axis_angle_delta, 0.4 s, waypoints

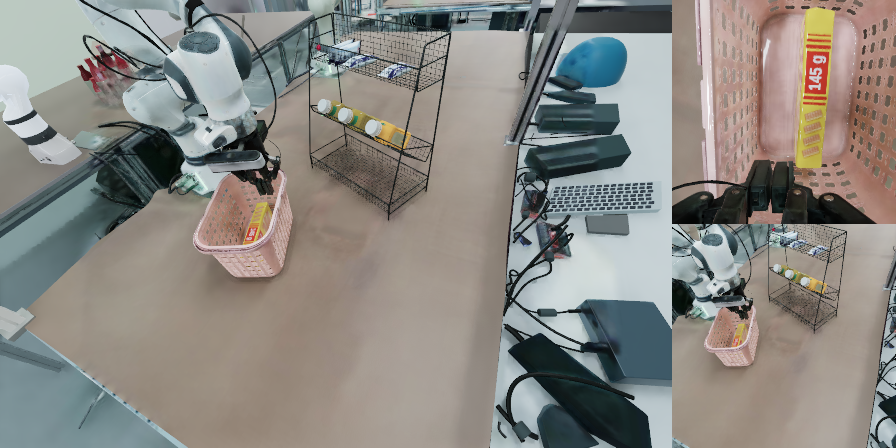R 371 -124 164, -3 4 -100, -92 -40 1, 0. Camera 845 -544 655, -36 56 -75, 90 42 -12

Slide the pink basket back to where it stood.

position: 1.7 3.7 -0.1; rotation: -0.78 -0.58 -0.24 2.9; gripper: 0.0
